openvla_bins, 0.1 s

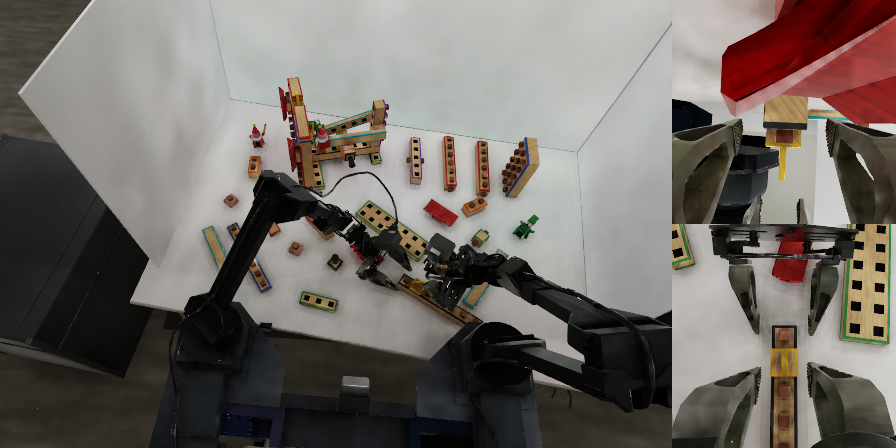R 221 130 945, -43 18 89, 56 -72 41, 36. L 168 138 1032, 70 68 19, 55 -70 46, 62. Camera 996, 1 -50 -87

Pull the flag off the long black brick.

128 128 128 128 128 128 133 130 130 129 128 128 128 233
